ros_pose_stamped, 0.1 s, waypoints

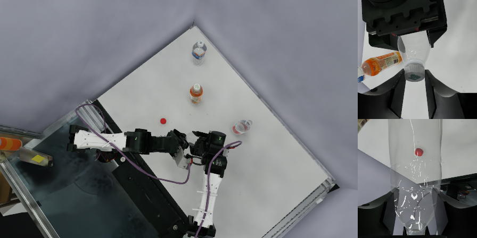R 338 59 207, 12 44 -89, -78 -51 -35, 52. L 293 87 263, 59 -41 -70, -81 -31 -50, 29. Camera 223 27 1247, 11 14 -98, 77 -63 0
right_pose: {position: {x: 0.3382, y: 0.0594, z: 0.2072}, orientation: {x: -0.867, y: 0.440, z: 0.048, w: 0.228}}
right_gripper: {position: 0.0515}
left_pose: {position: {x: 0.2932, y: 0.0872, z: 0.2625}, orientation: {x: -0.710, y: 0.587, z: -0.388, w: 0.032}}
left_gripper: {position: 0.0294}

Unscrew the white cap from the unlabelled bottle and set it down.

right_pose: {position: {x: 0.3358, y: 0.0611, z: 0.2095}, orientation: {x: -0.870, y: 0.430, z: 0.055, w: 0.234}}
right_gripper: {position: 0.0105}
left_pose: {position: {x: 0.2904, y: 0.0886, z: 0.2647}, orientation: {x: -0.805, y: 0.446, z: -0.388, w: -0.043}}
left_gripper: {position: 0.0000}
